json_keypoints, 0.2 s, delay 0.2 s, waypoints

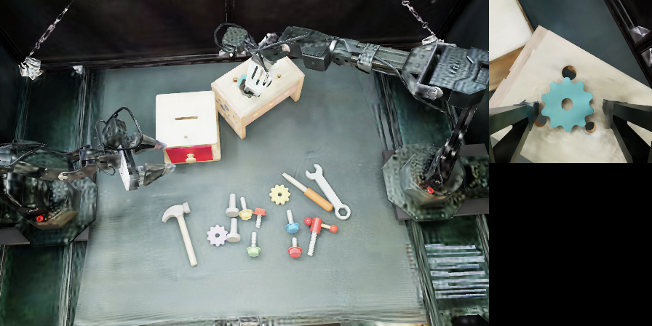R 258 -38 141, 19 37 -91, 90 -43 1, 62. L 62 168 148, 22 -91 -35, 91 32 -28, 64. Camera -316 8 1029, 37 -2 -93, -6 -100 0
{"right": {"points": [235.7, -83.1, 250.0, 221.1, -20.7, 140.5, 295.2, -56.0, 141.4]}, "left": {"points": [36.6, 277.5, 190.7, 100.3, 181.8, 136.7, 24.6, 154.9, 159.8]}}

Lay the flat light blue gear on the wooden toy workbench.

{"right": {"points": [233.0, -83.9, 266.1, 217.7, -20.9, 156.8, 293.3, -56.4, 157.7]}, "left": {"points": [36.6, 277.4, 190.9, 100.3, 181.7, 136.9, 24.6, 154.8, 159.9]}}
